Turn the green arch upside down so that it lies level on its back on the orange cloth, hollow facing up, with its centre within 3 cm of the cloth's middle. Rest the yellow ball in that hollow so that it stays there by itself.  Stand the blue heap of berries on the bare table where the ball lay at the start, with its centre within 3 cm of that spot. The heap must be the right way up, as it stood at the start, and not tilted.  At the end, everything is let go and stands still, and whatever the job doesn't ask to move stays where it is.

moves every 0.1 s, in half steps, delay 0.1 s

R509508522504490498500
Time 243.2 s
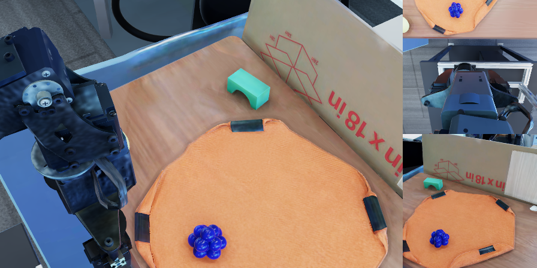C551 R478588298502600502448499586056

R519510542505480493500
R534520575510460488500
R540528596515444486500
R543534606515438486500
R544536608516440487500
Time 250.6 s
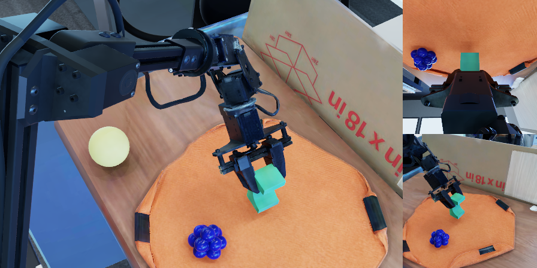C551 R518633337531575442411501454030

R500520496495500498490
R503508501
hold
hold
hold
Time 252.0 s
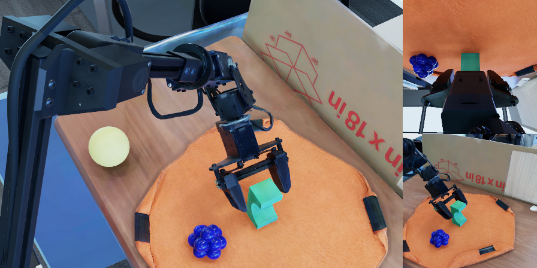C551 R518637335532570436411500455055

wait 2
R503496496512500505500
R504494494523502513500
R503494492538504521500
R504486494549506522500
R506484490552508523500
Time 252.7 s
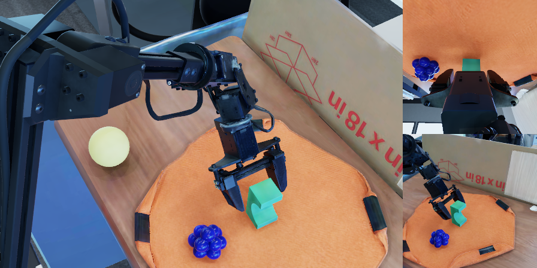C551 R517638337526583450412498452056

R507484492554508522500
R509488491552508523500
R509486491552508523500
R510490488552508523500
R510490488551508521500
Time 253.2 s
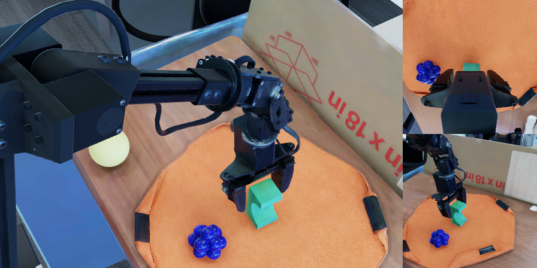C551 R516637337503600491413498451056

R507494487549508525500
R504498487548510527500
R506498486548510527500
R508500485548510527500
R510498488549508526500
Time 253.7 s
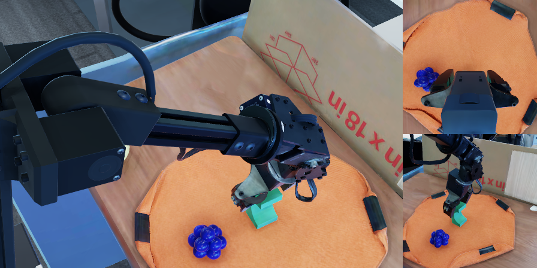C551 R517635338483592534413502451056

R513500491549508526500
R512502489539508523500
R510504488530506518500
R505502493516504510500
R506500495506506504500
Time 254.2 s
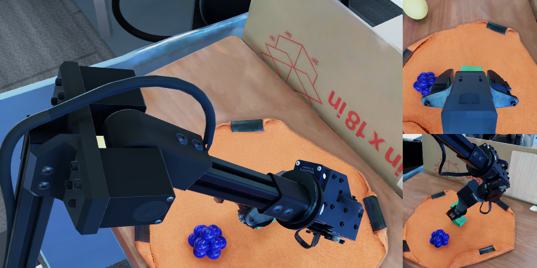C551 R517636336467572561412500453056

R506496499
R504496500
R503496501
R506496499
R504496500
R504496500
R506496499
R504496500
R504496500
R504496500
R506496499
R504496500
R504498498
R504498498
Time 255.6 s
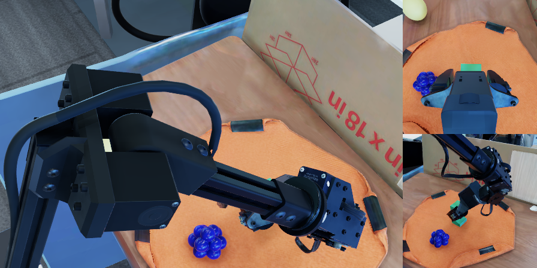C551 R517636336467571562411500454056

R503496501
hold
R502496499
R502498499503502501463
R503496501503500501463
R503496501503500501475
R502498499502500499489
R502498499502502499489
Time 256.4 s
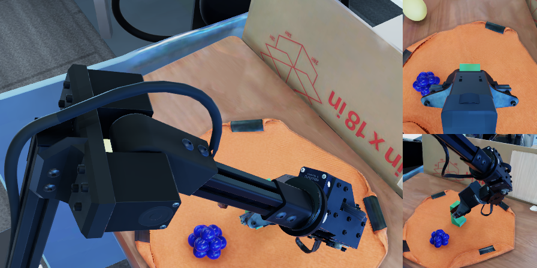C551 R517636336467571562411500454030

R502498499503502501489
R502488504490500494490
R501476506477500485490
R499474507463496476490
R498472510458496470490
R497476515455494469490
R498482517455494469490
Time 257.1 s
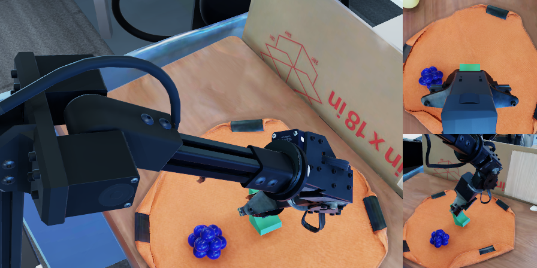C551 R517634334477589540410496457030

R498490517455492469490
R496492518455492469490
R495500516454492472490
R491506514453492475490
R489510514452492477490
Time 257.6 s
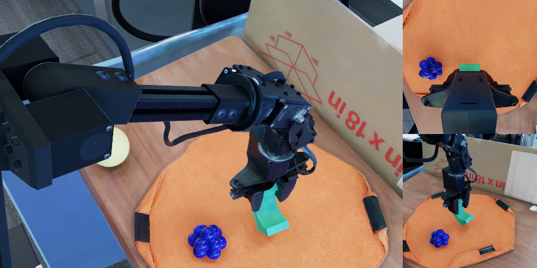C551 R518634334500600498409499458030

R491510514451492475490
R491514514450494476490
R491516514450494476490
R493520513450494476490
R493520513450494476490
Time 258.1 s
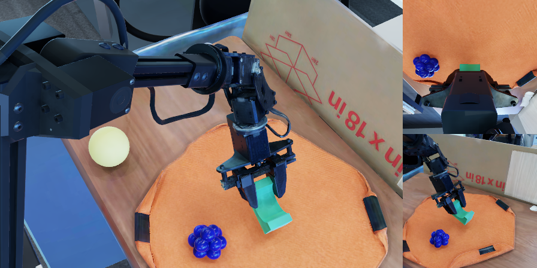C551 R518636335521588457410501457030

R492522511460494483490
R494526510469494487490
R497522508485496492490
R500520509495494498490
R504510507
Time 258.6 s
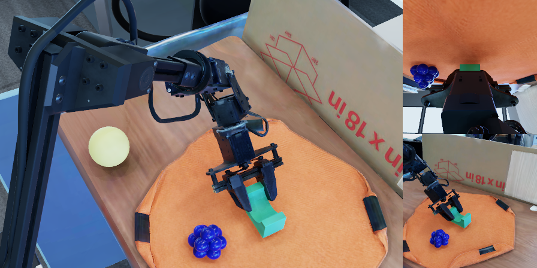C551 R517642336531570436411499455030

R504502503
hold
R504498503
R503498505
R502498504
hold
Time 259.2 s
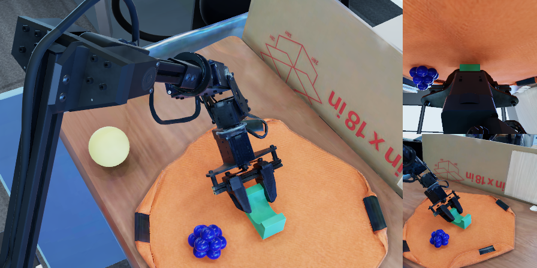C551 R517642336532570436411498454030

R502498504
R502498504
R502498504
hold
R500500500504500498490
R496500497
R496498497504500498527
R499496498502500499527
R499498498500500500520
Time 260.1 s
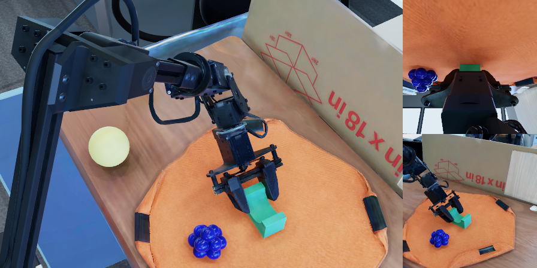C551 R517643337532571437411500454044

hold
hold
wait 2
R501484502
R503470501
R487454509511510503500
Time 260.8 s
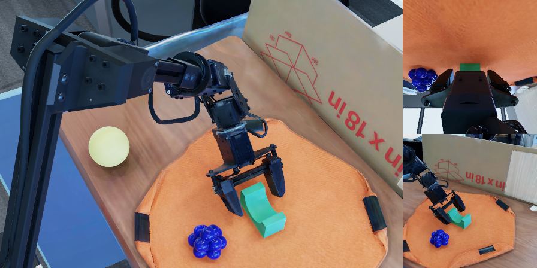C551 R517642337533571438411500454056

R466444513522522511500
R433444523532532515500
R413448531536536513500
R400456542539534511500
R398464550543530509500
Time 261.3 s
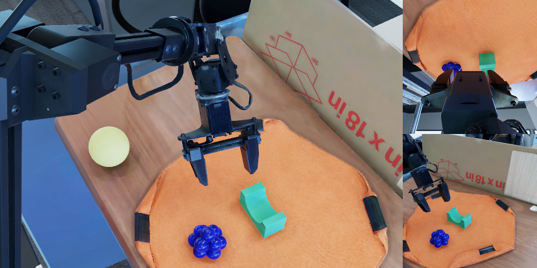C551 R502630343511587452403500478056

R395470549544530507500
R394476548543532505500
R392486549542530503500
R391492550544528502500
R406504540537522501500
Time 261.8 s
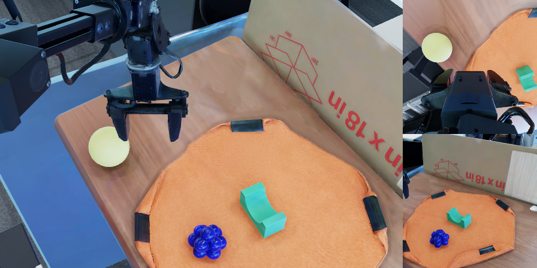C551 R480626354500598481400501506056

R422514531530518501500
R453526518516512501500
R474532507507504501500
R489520501
R493508499
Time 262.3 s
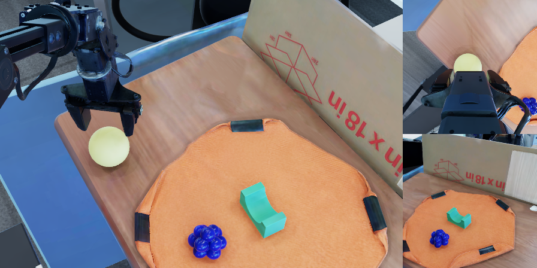C551 R468630359501600500401501517056

R496504500
R497504499
R496504500
R496504500
R496504502
hold
R497504499
R496504500
R496504502
R496502500
R496502502
R496516500
R495530498500506504500
R495538498498506505500
R495540498497504504500
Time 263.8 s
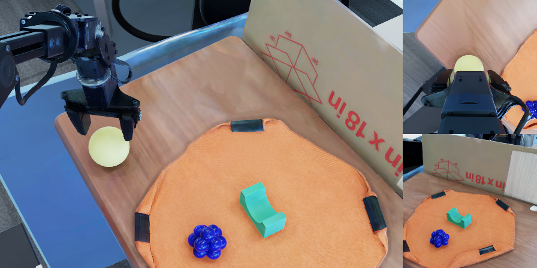C551 R467634359501600501402500518056

R496530500497500504500
R496522497497496504500
R497514499499500503484
R496510497499502503484
R496504500499502503488
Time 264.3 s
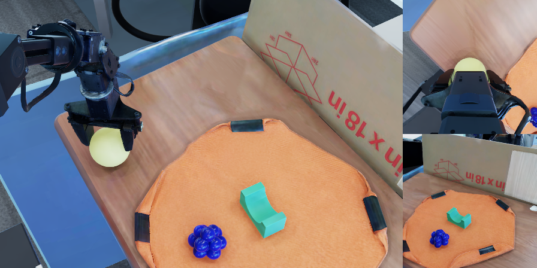C551 R467638359500600501401500516052

R497506499499502503489
R496506500499502503489
R496506500
R497506499
R497506499
R497506499
R495506498
R496504500
R497504499
R497506499
R497506499
R497504499
R496504500
R497506499
R497506499
R496504497
R497504499
R506482499500506500490
R514460502501512497490
R541448488501524497490
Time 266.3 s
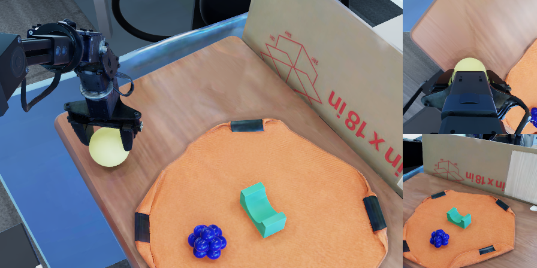C551 R467638359500600499402500518052

R564442476504536498490
R592448464505546497490
R608458456504552498490
R617474447501554497490
R619482443499554498490
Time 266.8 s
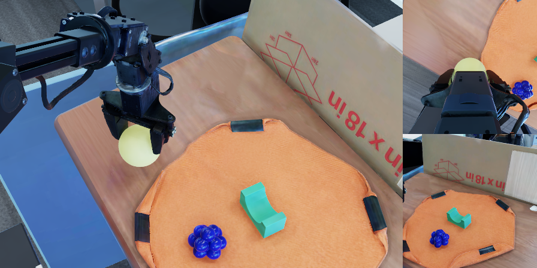C551 R484629351498600500413499550052

R618488441497554499490
R616490441499554498490
R611498441497552499490
R608506440496552500490
R589510450497542499490
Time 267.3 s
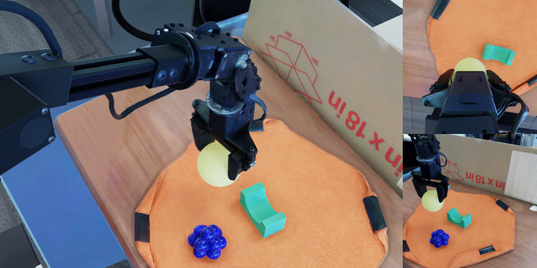C551 R507626342500600502438499578052

R569512460499532498490
R539518471497518499490
R518524477496510500490
R507516487
R504506491
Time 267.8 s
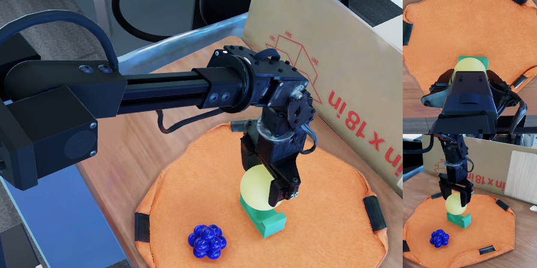C551 R518630337500600501453499588052

R504500494
R505502493
R505500493
R504502491
R505500493
R504500494
R504500494
R505500493
R505500493
R505500493
R505500493
R505510488
R508518485496502500490
R508516485
R505512488
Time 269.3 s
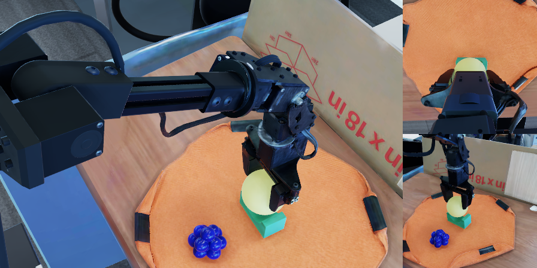C551 R518631336500600500453500588052

R504506491497500499514
R505502493497500499505
R504502494
R503504492
R505502493
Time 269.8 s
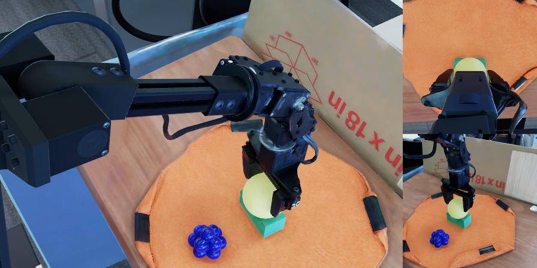C551 R518632336499600500454500589055

R505502493
R506482495498500496500
R508462498500500496500
R485456492501498497500
R463454485499494498500
R438478471501492497500
R422506457502494495500
